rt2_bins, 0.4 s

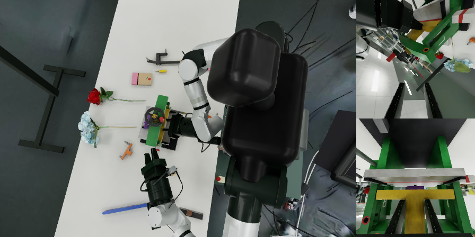R 295 34 164, 79 -2 -62, 2 100 -1, 36. L 320 190 298, 47 -84 -26, 52 50 -69, 36. Camera 198 234 1250, 5 -22 -97, -98 -22 0

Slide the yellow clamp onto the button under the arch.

0 131 128 127 127 122 128 255 128 128 128 128 128 128 152
